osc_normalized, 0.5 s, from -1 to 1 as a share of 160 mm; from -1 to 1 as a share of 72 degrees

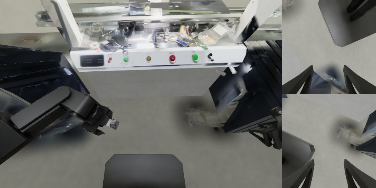R 356 -465 111, 46 21 -86, 44 -90 2, 55. L 366 173 111, -11 -23 -97, -91 40 1, 55. Base. Camera 217 24 642, 50 0 -87, 0 -100 0

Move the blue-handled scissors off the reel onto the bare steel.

[0.000, 0.000, 0.000, 0.000, 0.000, 0.000, -0.10, 0.000, 0.000, 0.000, 0.000, 0.000, 0.000, -0.13, 0.155, 0.000, 0.000]
